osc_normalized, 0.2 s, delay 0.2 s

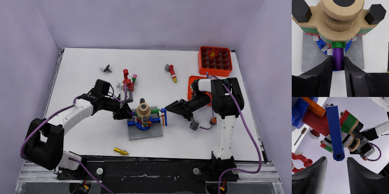R 266 -99 120, -41 89 -19, -57 -8 82, 32. L 240 81 121, 2 -86 -50, -98 -12 16, 17. Camera -166 15 965, 51 0 -86, 0 -100 0

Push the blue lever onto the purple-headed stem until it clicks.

[0.002, 0.005, -0.003, 0.001, -0.017, -0.004, 0.25, 0.000, 0.000, 0.000, 0.000, 0.000, 0.000, 1.00]
